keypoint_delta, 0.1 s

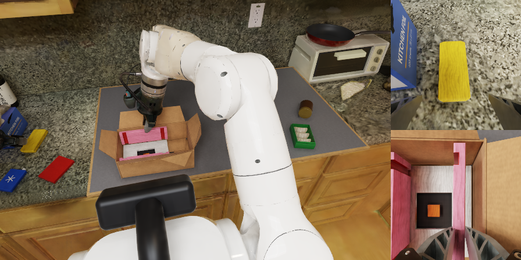R -157 578 602, -25 97 -4, -19 -1 98, 12. L -641 650 610, 4 76 65, 100 0 -6, 71. Camera 735, 0 69 72, 100 0 0

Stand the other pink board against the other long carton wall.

R499507500497500511502500487 L500500500504500500495500500
